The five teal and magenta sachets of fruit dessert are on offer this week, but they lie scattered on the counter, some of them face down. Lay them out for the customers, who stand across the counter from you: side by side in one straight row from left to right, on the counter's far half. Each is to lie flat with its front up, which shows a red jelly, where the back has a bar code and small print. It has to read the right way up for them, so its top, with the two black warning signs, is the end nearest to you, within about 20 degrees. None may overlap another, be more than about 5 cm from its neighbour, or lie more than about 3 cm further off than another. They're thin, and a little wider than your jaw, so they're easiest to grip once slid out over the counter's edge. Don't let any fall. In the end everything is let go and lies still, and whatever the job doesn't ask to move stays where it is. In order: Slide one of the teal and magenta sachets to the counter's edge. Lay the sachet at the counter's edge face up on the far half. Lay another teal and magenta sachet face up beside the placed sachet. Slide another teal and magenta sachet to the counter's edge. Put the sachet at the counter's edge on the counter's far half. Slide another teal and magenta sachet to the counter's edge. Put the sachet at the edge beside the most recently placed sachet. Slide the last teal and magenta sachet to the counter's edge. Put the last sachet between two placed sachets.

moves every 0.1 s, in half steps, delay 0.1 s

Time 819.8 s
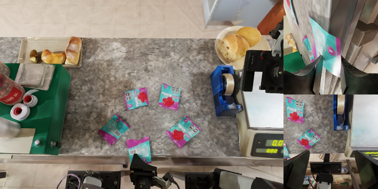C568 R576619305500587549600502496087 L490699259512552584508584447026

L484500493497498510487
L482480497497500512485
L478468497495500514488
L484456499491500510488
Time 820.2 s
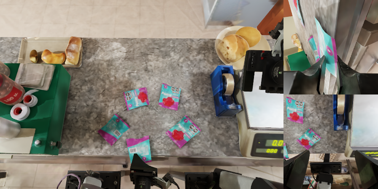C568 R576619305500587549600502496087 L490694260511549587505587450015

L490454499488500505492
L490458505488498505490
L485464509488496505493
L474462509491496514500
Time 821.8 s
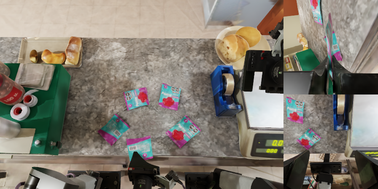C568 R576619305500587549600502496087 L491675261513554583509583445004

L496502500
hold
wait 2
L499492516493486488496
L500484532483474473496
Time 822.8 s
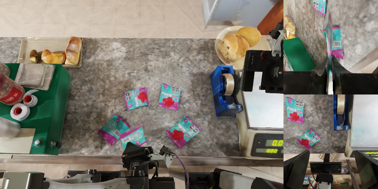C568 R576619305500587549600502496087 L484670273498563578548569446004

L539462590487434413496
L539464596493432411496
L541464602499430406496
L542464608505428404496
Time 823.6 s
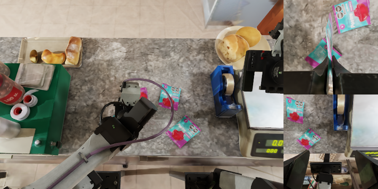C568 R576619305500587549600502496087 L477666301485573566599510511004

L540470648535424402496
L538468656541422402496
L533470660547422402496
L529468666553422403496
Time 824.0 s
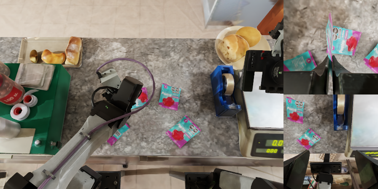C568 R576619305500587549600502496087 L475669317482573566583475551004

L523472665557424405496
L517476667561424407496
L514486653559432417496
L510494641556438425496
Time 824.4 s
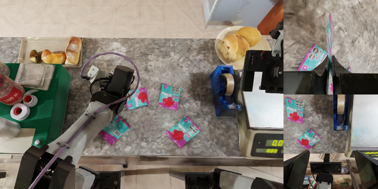C568 R576619305500587549600502496087 L473674334478569569544443570004

L508500621551448437496
L504506604547454446496
L503506586540464460496
L502508572534472470496
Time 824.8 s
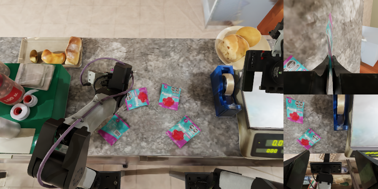C568 R576619305500587549600502496087 L473681345477566572514429569004

L501508556527480479496
L500510544523488487496
L500508536521490489496
L500510530519490489496
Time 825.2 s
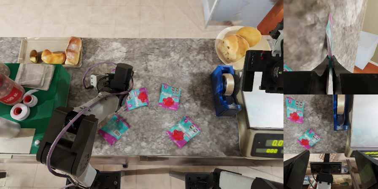C568 R576619305500587549600502496087 L473685348477564573506426567004

L501508526517492491496
L499506524514492495496
L497504520512494497496
L497504520512494497496
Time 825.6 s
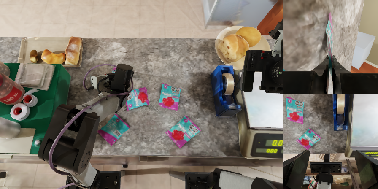C568 R576619305500587549600502496087 L473685349477563574503424565004

L497504520510494497496
L497504520510494497496
L497502516510496499496
L499502510506498498496
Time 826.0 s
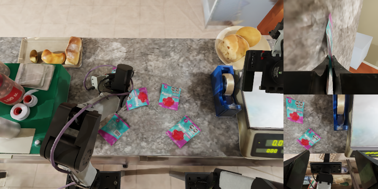C568 R576619305500587549600502496087 L473686351476561576501422563004

L500500506
hold
hold
hold
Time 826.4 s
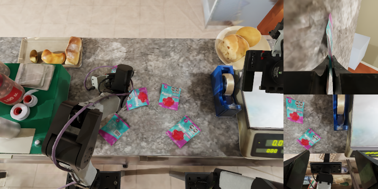C568 R576619305500587549600502496087 L473686351476560576501422562004

L502500502504500498514
L504500504506500498507
L504506502506500498516
L506502504508500496508
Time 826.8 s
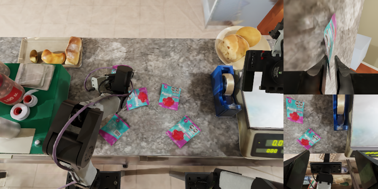C568 R576619305500587549600502496087 L472689350475561575501423563014

L506502500510500497518
L504506496508500496512
L505500482506500498510
L505490472506498498500
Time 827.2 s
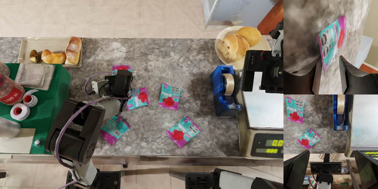C568 R576619305500587549600502496087 L471693347475562575501423564033

L508484466
L502490456500500502500
R504496508504502498500 L508478456
R507494514508504498500 L512466459500504502500
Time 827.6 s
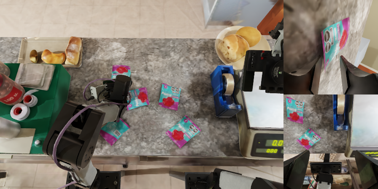C568 R576619305500587549600502496087 L470693343474560576498422562035

R481502525514502497500 L514442455500504502505
R452512533520500495500 L512418457502504500505
R402530529524492495495 L492406456481528525509
R375530523530488496495 L471416450455550550506
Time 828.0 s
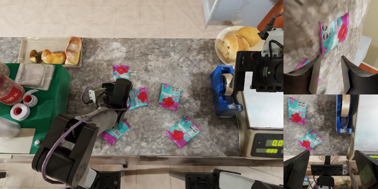C568 R567625308498587550600501502086 L471685337475561576502422563042

R361534517532484498494 L453418437434576567510
R359536518532486502500 L446410427422594572506
R357542520530486506495 L443398399418608566510
R353544522528484507500 L446390379417616560507
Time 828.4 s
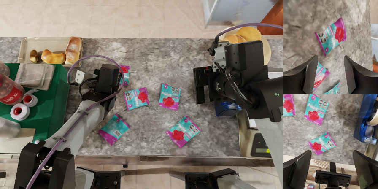C568 R541636305490584554598499521079 L460670333476573564545450574053

R350540524530484510495 L447378375429614550510
R349538524529484512500 L448366379442610541506
R345544524527482513494 L452358381454606532506
R342552526523482513500 L456352385465602526500
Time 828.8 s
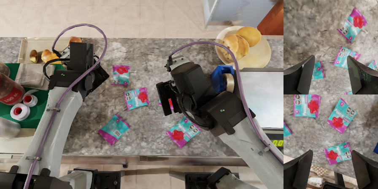C568 R516647303478579557592498538073 L447650323483584551583484554064

R341558523521480513495 L464358392475592521500
R339554521521478515500 L471368398483586517500
R339554517521478515500 L481388409489574513500
R339554515519478517500 L488402421493564512500
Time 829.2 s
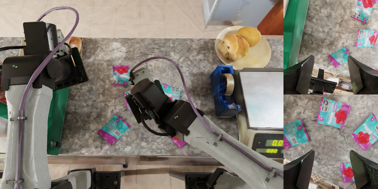C568 R492660302466576555584498554068 L437629313489586550597499524065

R341558514517478517500 L497422438496550508500
R341560512515476515500 L502434454500540506500
R351552510515476515500 L510462466498530500500
R355538510515476517500 L517478475498522498500
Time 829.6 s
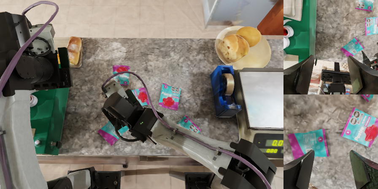C568 R471676300459576551576498565068 L433619308492586551600505508065

R371522513513478517500 L521486479498516496500
R385516512511480517500 L523484483502514494500
R405510511509484515500 L523482485504512494500
R419506508507486512500 L523480487504512494500
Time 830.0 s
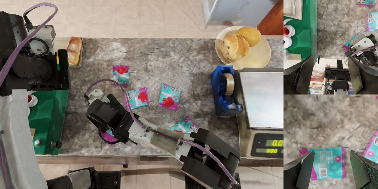C568 R456684300452573549570498571068 L433620307494587549600505504065

R433508512507490512500 L519480487504510494500
R443512519507494512500 L515482491504506496500
R457518518507496512500 L510490493
R465522514505496510500 L504494494
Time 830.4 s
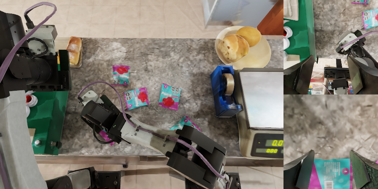C568 R451689301450572549569498572068 L435618306497587550600502501065

R471522510506496508500 L500494496
R480526507504496506500 L500494498
R484528503504496504500 L500496500
R490530501
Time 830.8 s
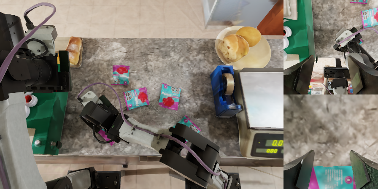C568 R449691302448570550569499572068 L436618305498586550600502500065

R492528500
R490524499
R490526501
R490528499
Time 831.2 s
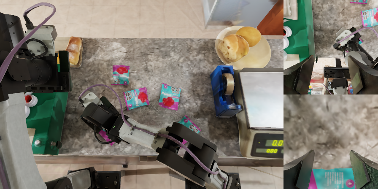C568 R449694302448569550569499572068 L436618305498586550600502500065

R492526500
R494520500
R492514500
R492514498
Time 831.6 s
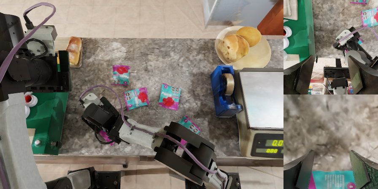C568 R448695302448569550569499572068 L436617305498586551600502500065

R494514498
R494514498
R496514498
R498512496
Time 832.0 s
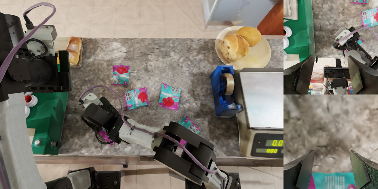C568 R447695303447568551569499573068 L436617305498586551600502500065

R502514496
R504512494
R504512494
R506512494
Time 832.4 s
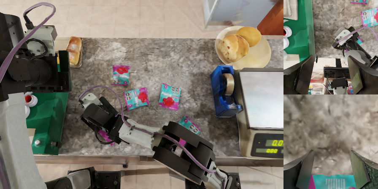C568 R447695303446567551568500573068 L436617305498586551600502500065

R506512494
R508500492496498494500
R508488492496500494500
R508492494496500494500
R506496494496498496500
R506496494
R506496494
R506496494
R506496494
R506496494
R506496494
R506496494
R504494496
R504494496
R504494498
R504494498
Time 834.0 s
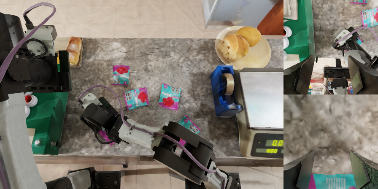C568 R447695302446568550567500574068 L436617305498586551600502500065

R504494500
R502494500
R502494500
R502494502
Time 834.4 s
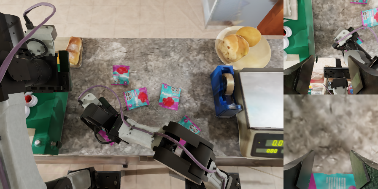C568 R447695302446568549567500574068 L436617305498586551600502500065

R502494502
R500494502
R500494504
R500494504
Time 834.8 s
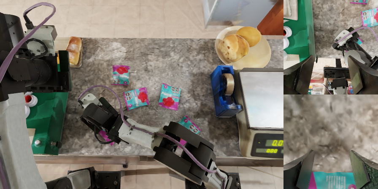C568 R447695302446569548567500574068 L436617305498586551600502500065

R500496504
R502492500504504504500
R504490498504504506500
R515492487504504506500
R521494479504502506500
R525494473506502506500
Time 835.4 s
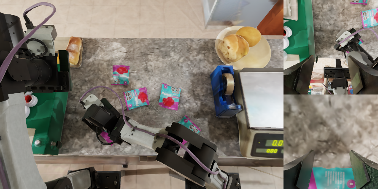C568 R451696299447570548567500574068 L436617305498586551600502501065

R526494471506504506500
R526494469506504508500
R526496471506504508500
R528496471506506508500
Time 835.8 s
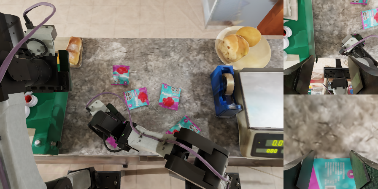C568 R457696293447571547566500575068 L436617305498586551600502501065

R530496472506506508500
R536496468506508508500
R540496464506508506500
R544498460506508506500
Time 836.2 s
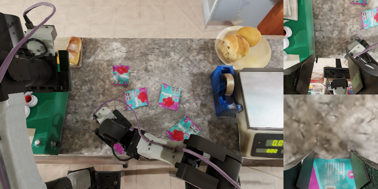C568 R464695286447570547566500575068 L436617305498586551600502501065

R548498457506508506500
R546500460504506506500
R540500466504506504500
R527500477504506504500
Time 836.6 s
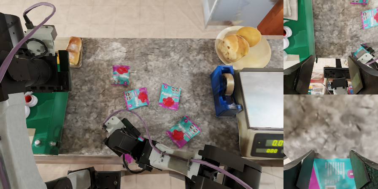C568 R473695278447571547565499576068 L436617305498586551600502501065

R523502481504506504500
R515500489504506504500
R510500495504506504500
R504500500504506504500
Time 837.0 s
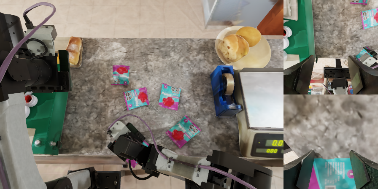C568 R476695275447570547565499576068 L436617305498586551600502501065

R502500502504506504500
R502500504504506504500
R502500504504506504500
R496486508504506504500
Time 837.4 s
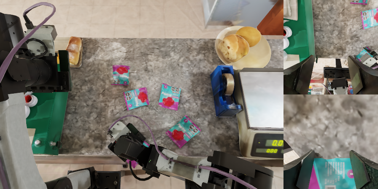C568 R476695275446570547566500575068 L436617305498586551600502501065

R489474513504504504500
R487448515504504502500
R483422517504504504500
R488412499522470497500
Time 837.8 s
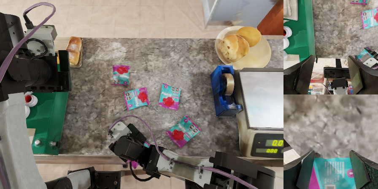C568 R478694274449573546566498575068 L436617305498586551600502501065

R493410482538436492500
R502426462555408485500
R509444448563394479500
R507456444569390480507
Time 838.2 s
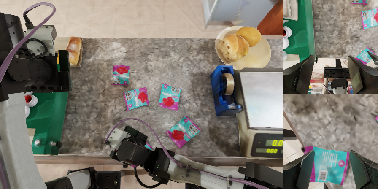C568 R481684270440568541537478590068 L436617305498586551600502501065

R497452446573388486507
R495454446574392494506
R491454445574396502500
R489460447568406510500
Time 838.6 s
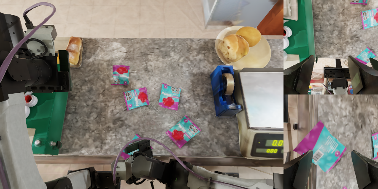C568 R488684260431568526483450585076 L436617305498586551600502501065

R483456451561416515500
R478456459553430521500
R476458463545440522500
R475464473535452522500
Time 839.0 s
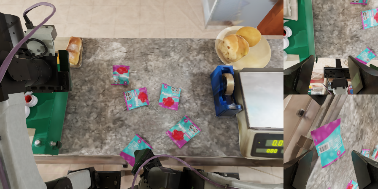C568 R493685253426565515454434559076 L436617305498586551600502501065

R475466477527462521500
R467460484517474523500
R463454488511482525500
R458450494505488524500
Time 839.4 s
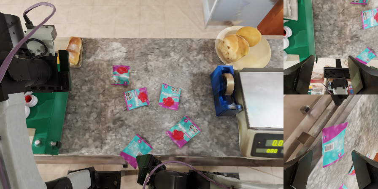C568 R494687251425565511446430546076 L436617305498586551600502501065

R460452494503490524500
R460454494503492524500
R460452496503494524500
R464456496501494522500
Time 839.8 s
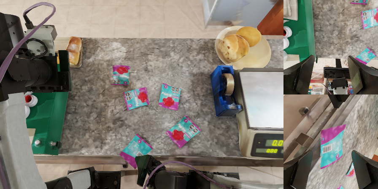C568 R493686250423563510447428544076 L436617305498586551600502501065

R470462498501496518500
R476470499501498514500
R484478503501500510500
R490484503500500506500
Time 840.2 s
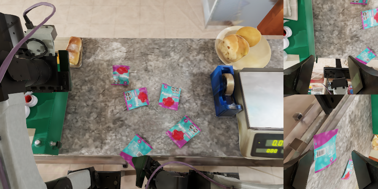C568 R490683250419558508450424543076 L436617305498586551600502501065

R494490502
R496492502
R498496502
hold
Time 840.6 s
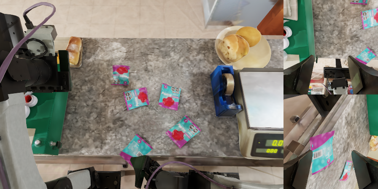C568 R489681250418556508452424542076 L436617305498586551600502501065

hold
hold
R508504504506512500500
R515506511512522501500
R506510504510518509500
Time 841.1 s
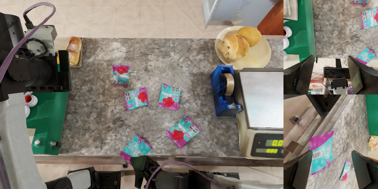C568 R489681249418556509452422541076 L436617305498586551600502501065

R498518502505512514500
R500538508501508510500
R502548508500506506500
R501548510500506504500
